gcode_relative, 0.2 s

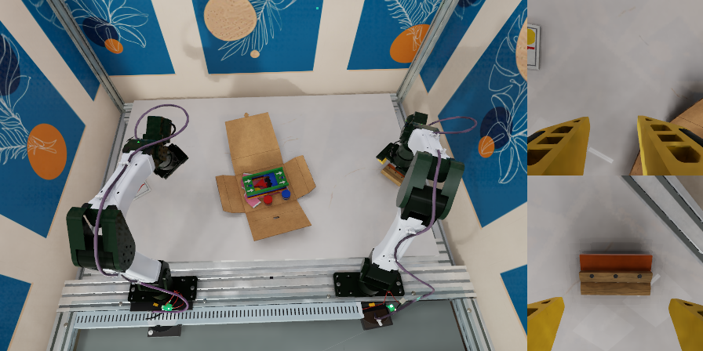R 362 -457 56, 12 -13 -98, -75 -66 0, 93. L 355 280 142, 43 3 -90, 62 -74 27, 41. Camera -170 -9 956, 50 1 -86, -2 -100 -2

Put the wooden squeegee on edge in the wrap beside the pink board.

T1 G91 G1 X0.1 Y0.2 Z-6.2 A0.0 B0.0 C0.0 S93.0
T2 G91 G1 X0.0 Y0.0 Z0.0 A0.0 B0.0 C0.0 S40.8
